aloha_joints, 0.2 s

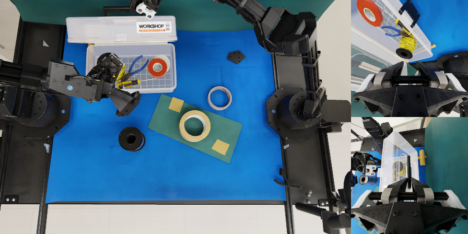R joints -32 40 -52 29 70 -33, 265 118 241, -11 66 -74, 99 2 -13, 10. L joints -2 -7 34 31 79 26, 94 218 144, 52 19 -83, -70 66 -28, 42. Camera -175 10 793, 20 -4 -98, 0 -100 4
[-0.043, -0.124, 0.592, 0.539, 1.382, 0.458, 0.68, -0.564, 0.703, -0.905, 0.508, 1.226, -0.584, 0.16]

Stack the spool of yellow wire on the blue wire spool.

[-0.013, -0.107, 0.632, 0.557, 1.352, 0.465, 0.69, -0.564, 0.703, -0.905, 0.508, 1.226, -0.584, 0.00]
